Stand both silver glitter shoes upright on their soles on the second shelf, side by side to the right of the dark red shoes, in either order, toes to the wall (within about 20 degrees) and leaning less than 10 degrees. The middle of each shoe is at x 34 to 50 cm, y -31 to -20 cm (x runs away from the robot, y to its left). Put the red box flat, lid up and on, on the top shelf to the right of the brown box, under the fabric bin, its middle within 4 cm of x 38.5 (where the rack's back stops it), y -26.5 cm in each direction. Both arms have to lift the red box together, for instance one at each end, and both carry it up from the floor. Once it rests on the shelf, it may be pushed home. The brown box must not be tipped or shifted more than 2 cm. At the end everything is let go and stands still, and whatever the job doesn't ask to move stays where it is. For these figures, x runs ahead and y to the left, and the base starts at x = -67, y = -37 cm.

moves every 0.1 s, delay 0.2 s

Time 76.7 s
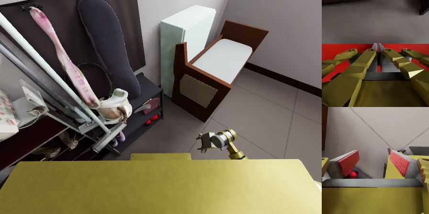C556 R574724311483598513499513401070e607641226 L377785231472591531576501564000e390631194 E500556

L500501499
L500501500
L500502500
hold
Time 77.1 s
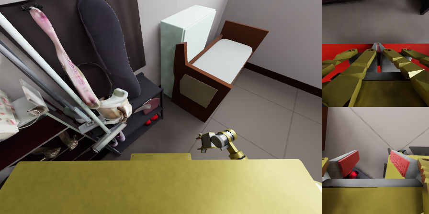C556 R574724311483598513499513401070e607641226 L377785231472591531577501564000e390631195 E500556

L501501500
L500502500
L498501502
L497500504
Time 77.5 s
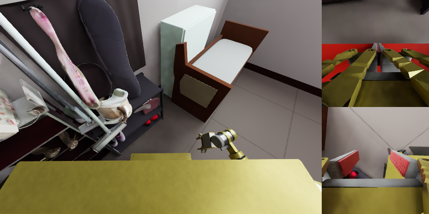C556 R574724311483598513499513401070e607641227 L377786231472591532576501564000e390632195 E500556

L497500504
L497500504
L497500504
L497500503
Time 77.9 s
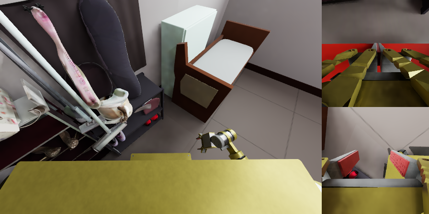C556 R574724311483598513499513401070e607641227 L377786232472591531577501564000e390632195 E500556

L497501503 B500500495
L497501504 B500500493
L497500503 B500500491
L497500502 B500500490
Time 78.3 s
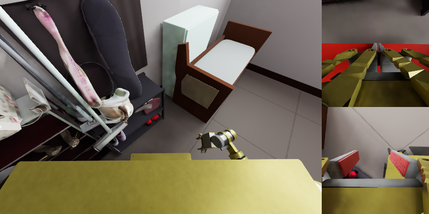C556 R574724311483598513499513401070e607641226 L376786234473591532577501564000e389632196 E500556

L497501501 B500500489
L498501501 B500500488
L498501501 B500500487
L498501501 B500500487
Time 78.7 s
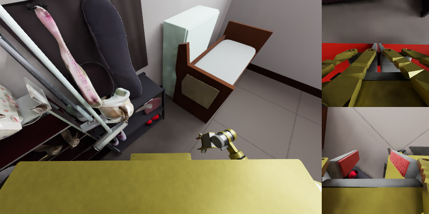C556 R573722313484598513496513401070e604639227 L373783242473591533578501562000e385629202 E500556

L498501501 B500500488
L498501501 B500500488
L498501501 B500500488
L498501501 B500500489
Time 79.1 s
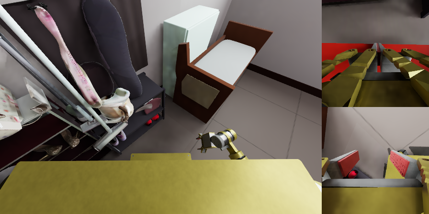C556 R573722313484598513496513401070e604639227 L372783243473591533578500563000e385629203 E500556

L498501502 B500500489
L498501501 B500500490
L498501501 B500500491
L498501501 B500500492
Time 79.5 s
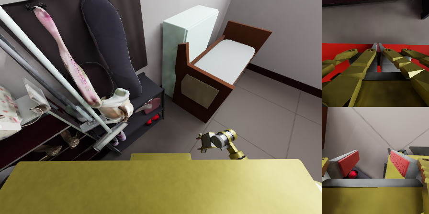C556 R574724311483598513498513401070e607641226 L374786237472591532576501565000e388632197 E500556

B500500493
B500500494
B500500494
B500500494
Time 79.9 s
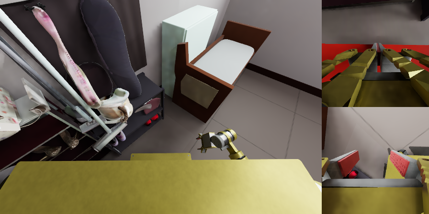C556 R574724311483598513499513401070e607641226 L372786238472590532576501565000e387632197 E500556

B500500493
B500500492
B500500492
B500500492
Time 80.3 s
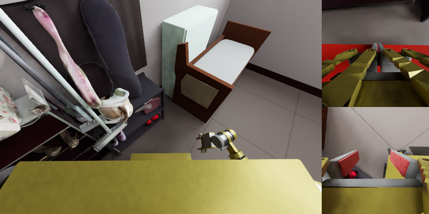C556 R574724311483598513499513401070e607641226 L372786239472590532576501565000e387632198 E500556

L499501501 B500500492
L498501504 B500500491
L497502505 B500500491
L496502506 B500500491
L496503507499500499500 B500500491
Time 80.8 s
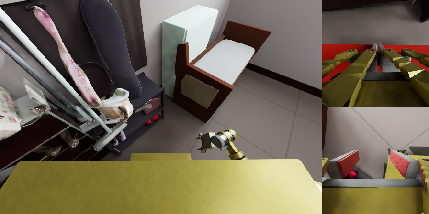C556 R574724311483598513499513401070e607641227 L371786240472590532576501564000e386632198 E500556

L496503507498500498500 B500500490
L495503508498500498500 B500500488
L495504508497500498500 B500500484
L494505506497500498500 B500500482
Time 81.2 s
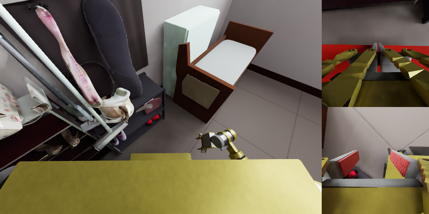C556 R573722313483598513497513401070e604639228 L366785251475592531578501563000e379631207 E500556

L494505506498500498500 B500500480
L495505505498500498500 B500500478
L494505504497500499500 B500500476
L494506504497500499500 B500500475
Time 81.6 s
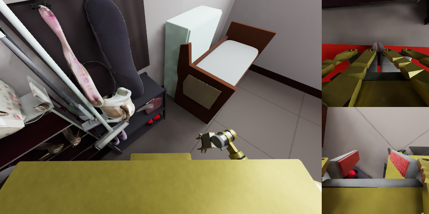C556 R573722313483598513496513401070e604639227 L365786255478593528578500562000e376631211 E500556

L500500500500500500500 B500500500
L500500500500500500500
L500502491
L501498496 B500500506
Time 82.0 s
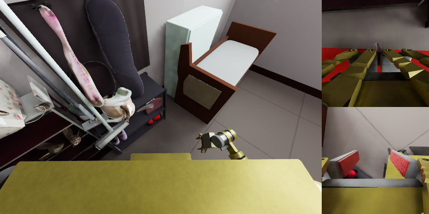C556 R574722312484598513496513401070e604639227 L363786256477594527579501562000e373631212 E500556

L503497494
L502498495e499498495
L500500496
hold
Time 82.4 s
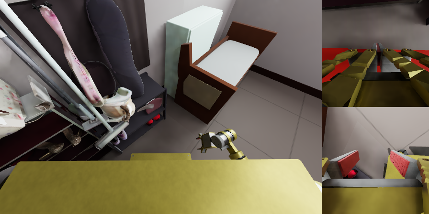C556 R573722313483598513496513401070e604639227 L364785255477594527579501562000e373630212 E500556

hold
hold
L501499497
L502499495
L503499493
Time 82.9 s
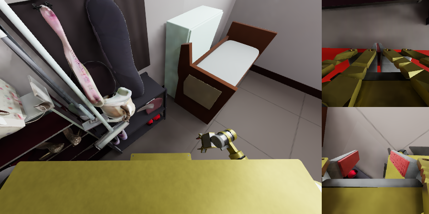C556 R573722313484598513496513401070e604639227 L364785254477594527579501562000e373630211 E500556

L505499493
L505499492
L505499492
L504499492
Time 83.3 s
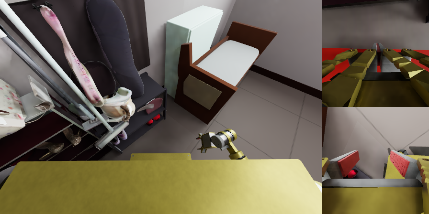C556 R573722313484598513496513401070e604639227 L366784252477593527579502562000e374630209 E500556

L504500492
L504500492
L504500493
L504500493
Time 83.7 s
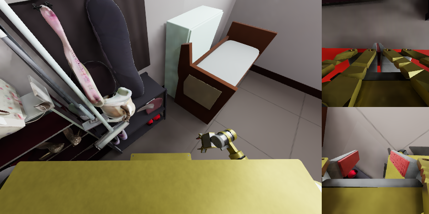C556 R573722313483598513496513401070e604639227 L368784250477593527579501561000e375629207 E500556

L503500493
L503501494
L503501495
L501498496
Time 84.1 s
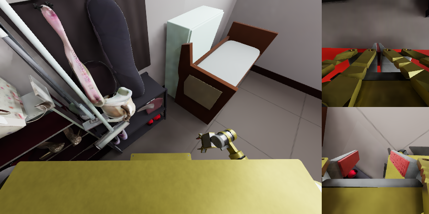C556 R573722313483598513496513401070e604639227 L370784247477594527579501561000e376629205 E500556

L500496497
L501492496
L502488496
L502487495
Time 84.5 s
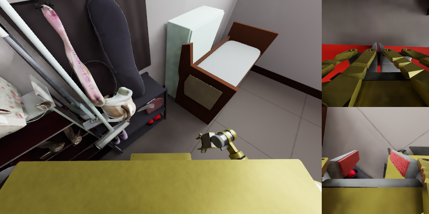C556 R573722313484598513496513401070e604639227 L371782246477594526579502562000e376628203 E500556

L501491496
L503493495501501501500
L505491494502501502500
L506490492502500501500
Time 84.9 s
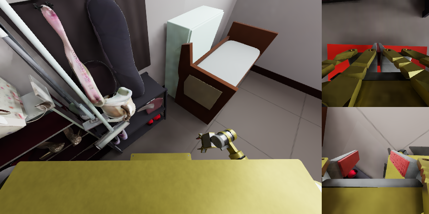C556 R573722313484598513496513401070e604639227 L372777244476593528579502561000e374624198 E500556

L504493493
L504493493501501501500
L506491493502502502500
L507491492502501502500
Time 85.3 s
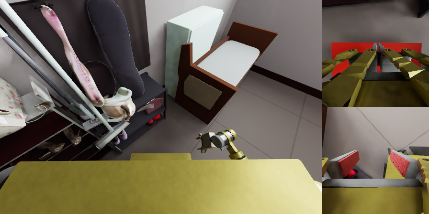C556 R573722313484598513496513401070e604639227 L374773242476592530580501560000e376622194 E500556

L505494494
L502498496
hold
hold
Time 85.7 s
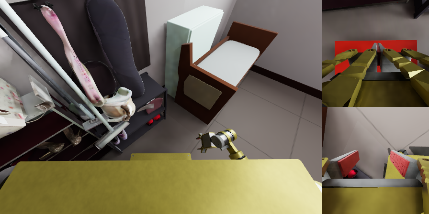C556 R573722313484598513496513401070e604639227 L376771239475591532581502559000e379621191 E500556

hold
L498505503
L497508505
L496508507
L496507506
L497506505
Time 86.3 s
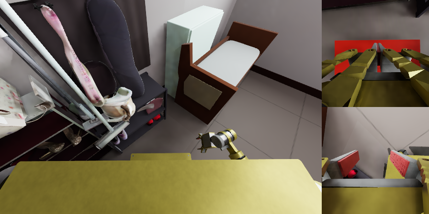C556 R573722313484598513496513401070e604639227 L375773240474591532580502559000e379622192 E500556

L497506504
L497506504501499500500
L498505504
L499505503
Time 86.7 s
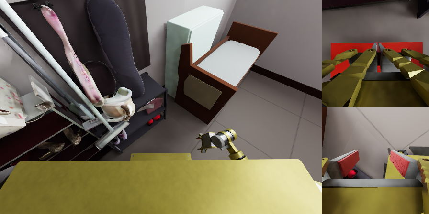C556 R573722313484598513496513401070e604639227 L374776242474591532580501560000e380624195 E500556

L499505502
L499504502
L498503502
L498503502
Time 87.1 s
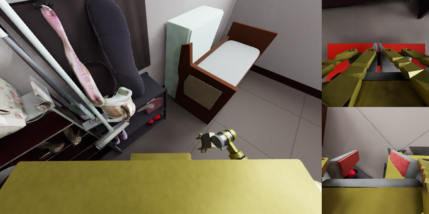C556 R573722313484598513496513401070e604639227 L373778243474591532580501560000e381626197 E500556

L499503502
L499503502
L499502501
L500502501
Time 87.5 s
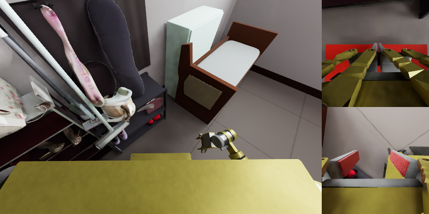C556 R573722313484598513496513401070e604639227 L373779244474591532580501560000e381626198 E500556

L500502500
L500502500
L500503500
L500503500
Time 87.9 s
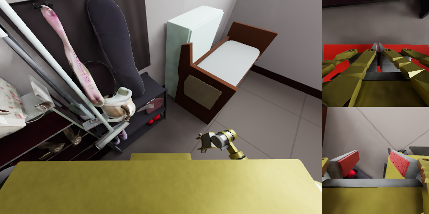C556 R573722313484598513496513401070e604639227 L373780244474591532580501560000e381627200 E500556

L500502501
L500502500
L500502500
L500502500
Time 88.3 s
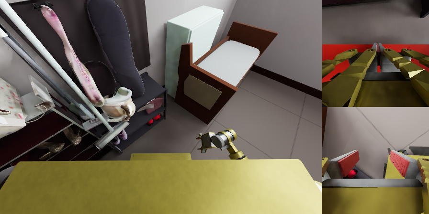C556 R573722313484598513496513401070e604639227 L372781244474591532580501560000e382628201 E500556

L500502500
hold
hold
hold
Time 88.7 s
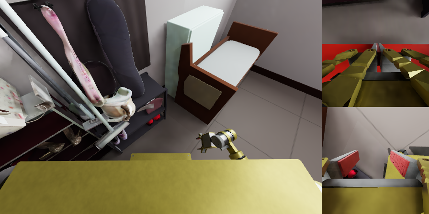C556 R573722313484598513496513401070e604639227 L372782244474591532580501560000e383629202 E500556

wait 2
L500502500
L500503500
L500502500
hold
L500501500
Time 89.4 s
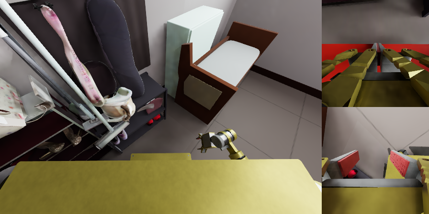C556 R573722313484598513496513401070e604639227 L372783244474591532580501560000e383629202 E500556

L500501501
L500501501
L500502500
hold
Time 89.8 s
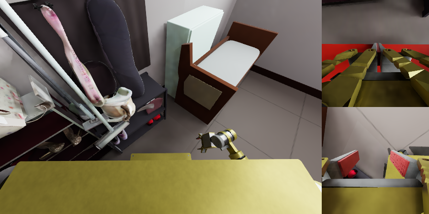C556 R573722313484598513496513401070e604639227 L372783244474591532580501560000e383629203 E500556

L500501500
L498501502
L497500504
L497500505
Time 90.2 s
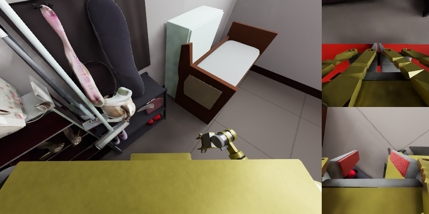C556 R573722313484598513496513401070e604639227 L372783244474591532580502561000e383630203 E500556

L497500505
L497500504
L497501504
L498501504
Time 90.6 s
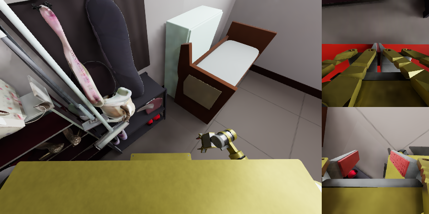C556 R573722313484598513496513401070e604639227 L370783246474591532580502561000e382630204 E500556

L498500505
L498500504
L498501503 B500500505
L499501502 B500500505
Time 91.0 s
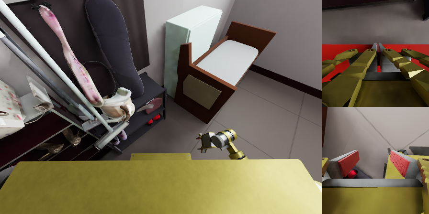C556 R573722313484598513496513401070e604639227 L368783248473591532580502561000e381630204 E500556

L500500503 B500500505
L500500502
L499501502
L499501502
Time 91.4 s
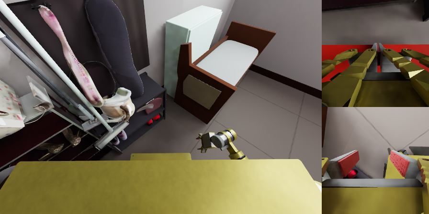C556 R573722313483598513496513401070e604639227 L368783248473591532580502561000e381630205 E500556

L499500502
L499500502
L499501502
L499501502
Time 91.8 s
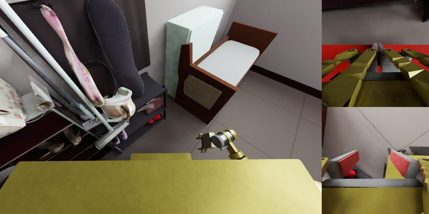C556 R573722313483598513496513401070e604639227 L368783249474591533580502560000e380630205 E500556

L499501502
L499501501
L499500501
hold
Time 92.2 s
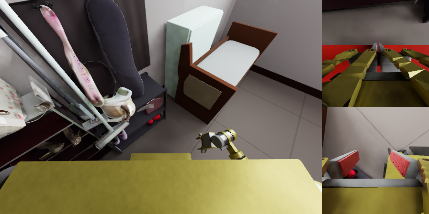C556 R573722313484598513496513401070e604639227 L367783251473591533580502560000e380630206 E500556

hold
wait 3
L499501502
L497502504
L496502506
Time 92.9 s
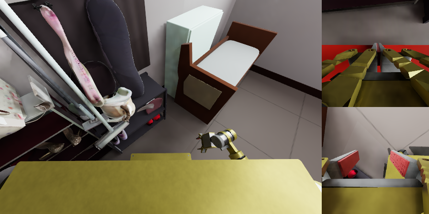C556 R573722313484598513496513401070e604639227 L366783251473591533580502560000e380630207 E500556

L496502507
L496502506
L496502505499500500500
L497502505
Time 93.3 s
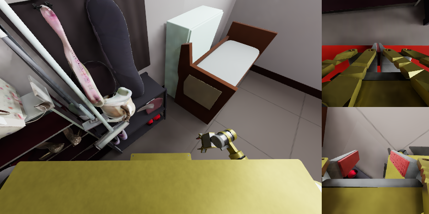C556 R573722313484598513496513401070e604639227 L365784253473591533580502561000e379631208 E500556

L497502505499500499500
L497502503
L497502504
L498502503499500499500
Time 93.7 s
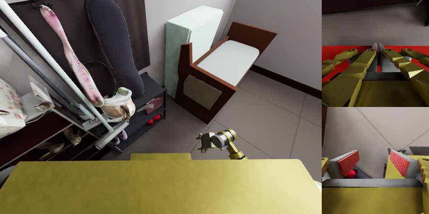C556 R573722313484598513496513401070e604639227 L363785255474592531580502560000e377631210 E500556

L499501501
L499501502
L498502502
L498502502
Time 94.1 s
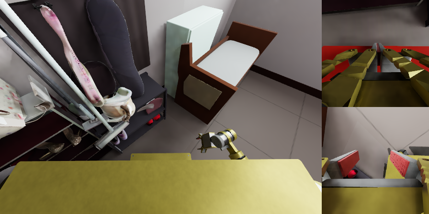C556 R573722313484598513496513401070e604639227 L363785257475592530580502560000e376631212 E500556

L499501502
L499501502499500499500
L499502502
L498501502
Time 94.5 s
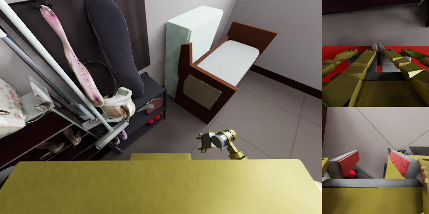C556 R573722313484598513496513401070e604639227 L362786257476592530580502560000e376632213 E500556

L499501501
L499501501
L499501501
L499502501
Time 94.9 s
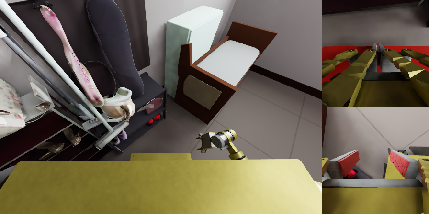C556 R573722313484598513496513401070e604639227 L362786258476592530580502560000e375632214 E500556

L499502502499500500500
L499501502
L499501502
hold
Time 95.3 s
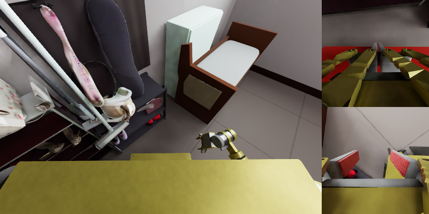C556 R573722313484598513496513401070e604639227 L361787259476593529580502561000e375632215 E500556

hold
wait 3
L499502501499500499500
L497503503
L496504505499500499500
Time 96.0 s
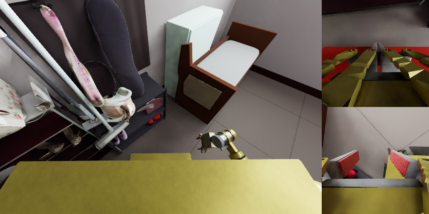C556 R573722313484598513496513401070e604639227 L361788260477593528580502560000e374632217 E500556

L496504506
L495505506498500499500
L495506506497500498500
L495506506497500498500
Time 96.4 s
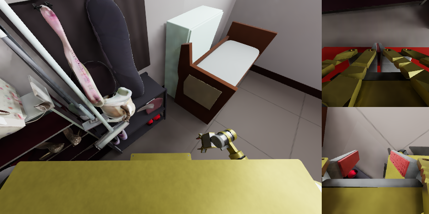C556 R573722313484598513496513401070e604639227 L359790261479594526580502561000e372633222 E500556

L495506506497500498500
L496504505
L497504503498500499500
L499506501496500497500
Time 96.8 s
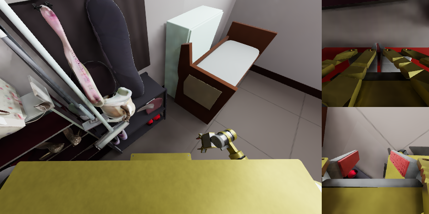C556 R573722313484598513496513401070e604639227 L358792263482596522579502561000e369634230 E500556

L499506501496500497500
L498505500
L499503501
L501503499498500499500
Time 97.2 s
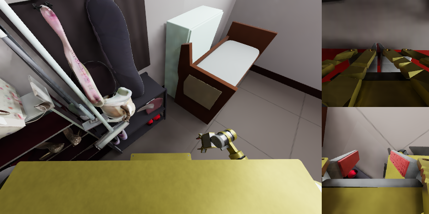C556 R573722313484598513496513401070e604639227 L358795263485597518580502560000e369634236 E500556

L501504498498500498500
L500504499498500499500
L500502500
L501502501
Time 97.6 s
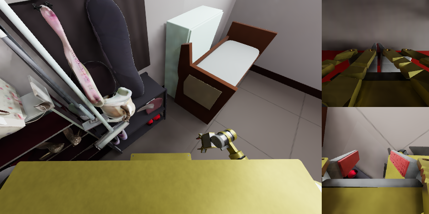C556 R573722313484598513496513401070e604639227 L358796262486598515580502560000e370635240 E500556

L501503498
L502502498499500499500
L501502498
L499502499
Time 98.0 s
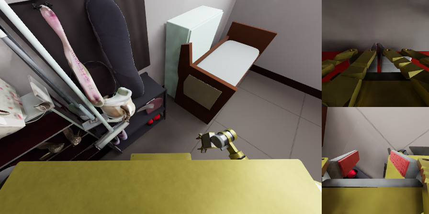C556 R573722313483598513496513401070e604639227 L360797261487598514580502560000e373636242 E500556

L501502499
L501501499499499499500
L501501499
L500501499
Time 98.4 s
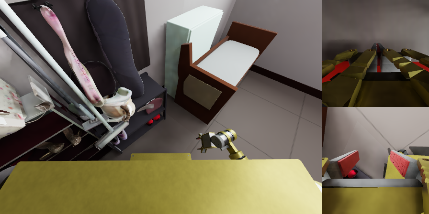C556 R573722313483598513496513401070e604639227 L361798261488598513579501561000e375636244 E500556

L501502499
L501502499499500499500
L501502498
L501502499
